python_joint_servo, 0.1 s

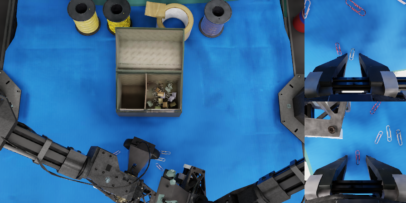R joints 39 27 14 -37 40 84, -225 -54 14, 15 44 -88, 95 -32 0, 33. L joints -26 32 -1 -10 59 -89, -231 68 13, -13 8 -99, -36 -93 -3, 21. Camera -159 11 781, 23 -2 -97, 1 -100 2
right.servo_j([0.675, 0.465, 0.247, -0.647, 0.690, 1.467])
right.gripper.move(0.033)
left.servo_j([-0.449, 0.564, -0.010, -0.182, 1.036, -1.555])
left.gripper.move(0.021)

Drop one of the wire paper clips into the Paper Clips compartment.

right.servo_j([0.672, 0.466, 0.253, -0.648, 0.685, 1.468])
right.gripper.move(0.000)
left.servo_j([-0.449, 0.568, -0.008, -0.183, 1.043, -1.553])
left.gripper.move(0.000)
